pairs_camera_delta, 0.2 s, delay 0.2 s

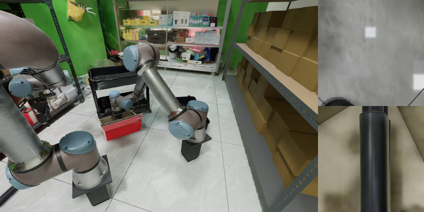R -331 169 1203, 0 85 53, -4 -53 85, 43. L -638 94 817, 0 85 53, 44 47 -76, 87. Camera 835, 0 -85 -53

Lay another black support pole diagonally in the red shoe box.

R: position x=+0 y=-28 z=-17 rotation rx=+0.1 ry=-0.1 rz=+0.1 grip=-1 | L: position x=+0 y=+0 z=+0 grip=+1
